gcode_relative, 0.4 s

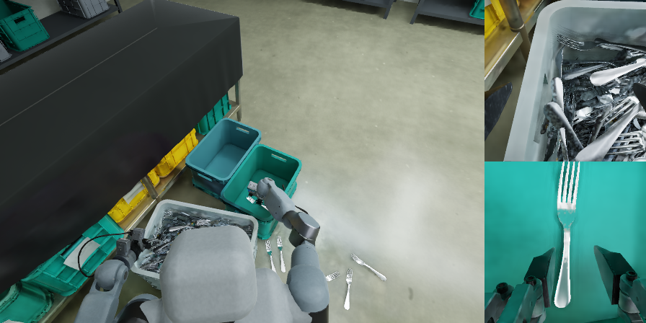R 667 -201 86, 31 3 -95, 81 -53 25, 37. L 413 337 361, 77 -20 -61, -26 -97 -1, 101. Camera -107 -56 1471, 62 -4 -79, -10 -99 -3

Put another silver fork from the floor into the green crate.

T1 G91 G1 X-23.6 Y-14.9 Z79.6 A11.9 B0.9 C3.2 S38.3
